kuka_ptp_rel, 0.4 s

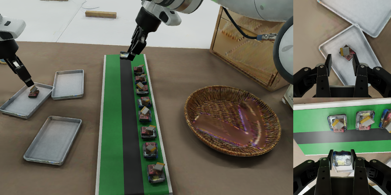R joints 11 46 17 -64 13 117 106, 700 19 111, -1 42 -91, -100 -4 0, 36. L joints -19 12 18 -119 -22 135 63, 604 357 59, 12 -16 -98, -74 -67 2, 42. Camera 6 -17 516, 75 -3 -66, -1 -100 3

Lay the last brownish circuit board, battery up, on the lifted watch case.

R: GRIP(0.1)
L: PTP_REL {A1 -3.00, A2 -1.23, A3 1.40, A4 -2.77, A5 3.11, A6 5.05, A7 -19.58}
